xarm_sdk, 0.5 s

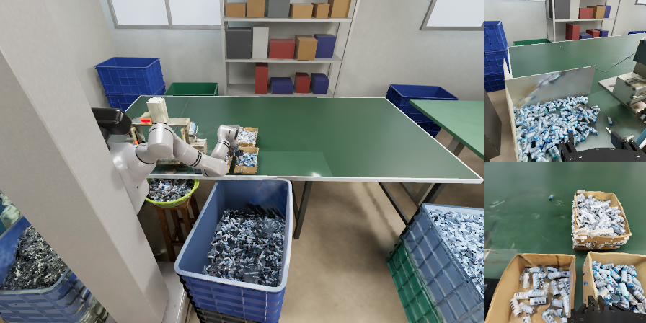R 453 -459 63, 58 -6 -82, 1 -100 8, 8. L 332 412 178, 74 -33 -59, -40 -92 2, 64. Camera -673 -540 876, 80 3 -61, 4 -100 0
right.set_servo_cartesian([452.7, -458.9, 62.5, 174.1, -34.9, 4.0])
right.set_gripper_position(109)
left.set_servo_cartesian([331.8, 412.2, 178.2, 178.5, -54.1, -22.3])
left.set_gripper_position(850)

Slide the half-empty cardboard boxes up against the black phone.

right.set_servo_cartesian([453.1, -441.7, 58.6, 175.1, -34.6, 4.0])
right.set_gripper_position(95)
